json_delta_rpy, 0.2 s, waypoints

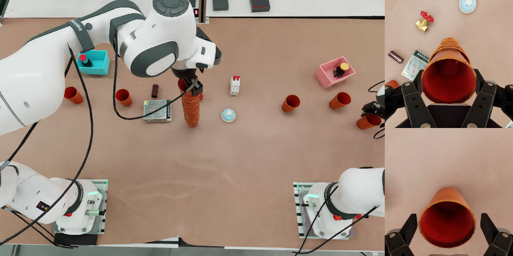R 343 -778 60, 1 -1 -100, -60 -80 0, 88. L 347 54 376, 6 -8 -100, -81 -59 0, 68. Camera -39 29 1061, 32 2 -95, 1 -100 -1

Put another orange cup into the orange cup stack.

{"right": {"position": {"x": 0.3, "y": -1.0, "z": 0.0}, "rotation": {"roll": 0.5, "pitch": 0.3, "yaw": 0.0}, "grip": 1.00}, "left": {"position": {"x": 4.9, "y": -10.3, "z": -6.9}, "rotation": {"roll": 2.7, "pitch": 2.6, "yaw": 1.0}, "grip": 0.32}}
